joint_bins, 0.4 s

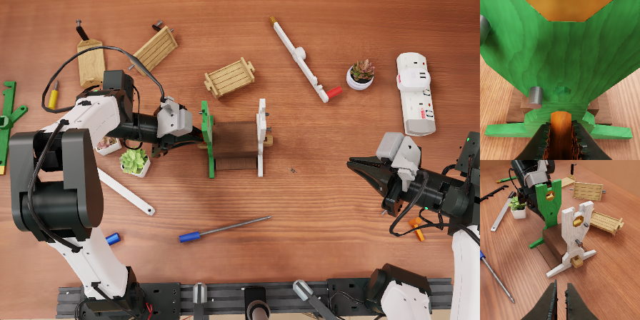R joints -21 54 47 -59 -64 -65, 214 -171 237, 48 78 -40, 85 -52 1, 6. L joints 1 115 66 -44 60 94, 335 113 70, 0 -87 -50, -100 0 -1, 12. Camera 27 19 880, 30 0 -95, -3 -100 -1

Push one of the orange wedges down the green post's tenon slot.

128 128 128 128 128 128 14 127 128 124 133 128 126 0
